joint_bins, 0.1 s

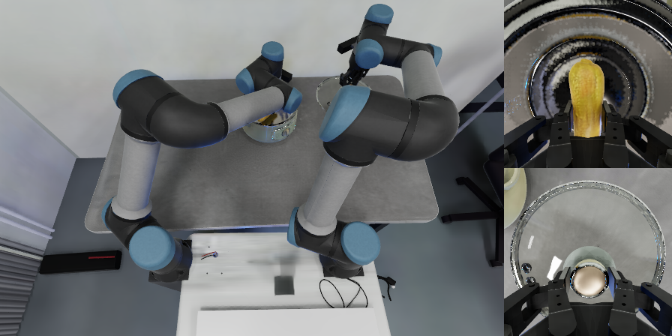R joints -201 -74 91 -106 -90 -52, 600 -381 219, 0 0 -100, 52 -86 0, 43. L joints -223 -57 82 -116 -90 -3, 596 -72 104, 1 0 -100, -64 -77 0, 31. Camera -177 9 998, 48 0 -88, -2 -100 -1

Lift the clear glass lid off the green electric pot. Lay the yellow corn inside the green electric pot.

128 128 128 128 128 128 9 128 128 128 128 128 128 0
